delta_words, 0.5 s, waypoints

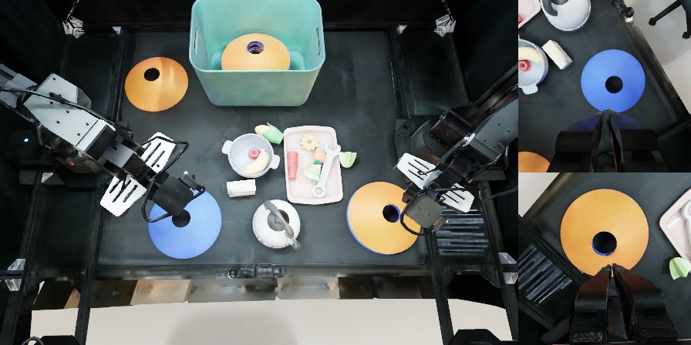R 337 675 153, -12 98 -16, -78 0 62, 0. L -185 589 153, 13 99 -8, -54 1 -84, 0. Camera 814, 1 95 31, 100 -1 0

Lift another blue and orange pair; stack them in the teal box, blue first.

R right 3 down 38 near 5 tipaway 0 L left 7 down 96 near 21 cw 1
